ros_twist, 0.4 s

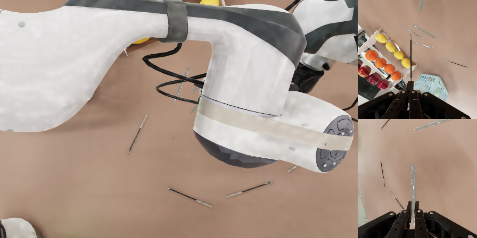R 335 -110 92, -45 37 -81, 69 -43 -58, 8. L 340 52 259, 58 50 -64, -82 33 -47, 2. Camera 7 -2 851, 39 14 -91, 8 -99 -12

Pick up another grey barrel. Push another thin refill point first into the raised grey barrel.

right_twist: {linear: {x: 0.041, y: -0.036, z: 0.044}, angular: {x: 1.05, y: -0.32, z: 1.07}}
right_gripper: {position: 0.000}
left_twist: {linear: {x: -0.001, y: 0.004, z: -0.002}, angular: {x: 0.01, y: 0.00, z: 0.02}}
left_gripper: {position: 0.002}
